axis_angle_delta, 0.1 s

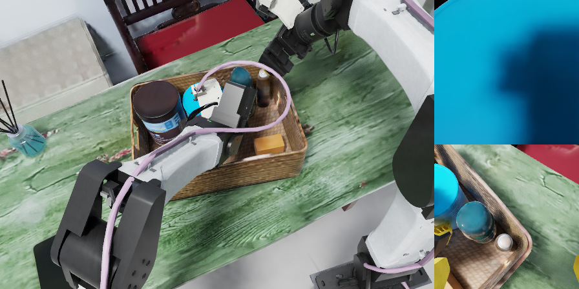R 446 -204 229, 54 38 -75, 66 -75 9, 94. L 418 -33 80, 73 9 -68, 6 -100 -7, 94. Camera -6 -1 710, 49 -4 -87, -28 -95 -11

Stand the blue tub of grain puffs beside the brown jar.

right position: 0.0 0.0 0.0; gripper: 9.4
left position: -2.4 -0.7 2.3; rotation: -0.61 0.09 -0.79 1.9; gripper: 9.4
